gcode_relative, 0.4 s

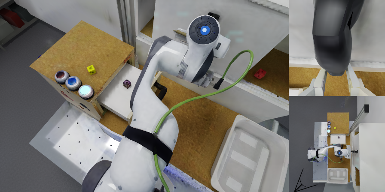R 555 76 401, 64 4 -77, 6 -100 0, 31. Camera 4 24 926, 37 22 -90, 53 -85 1

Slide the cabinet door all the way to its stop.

G91 G1 X0.2 Y-49.1 Z-1.0 A0.0 B0.0 C0.0 S0.2
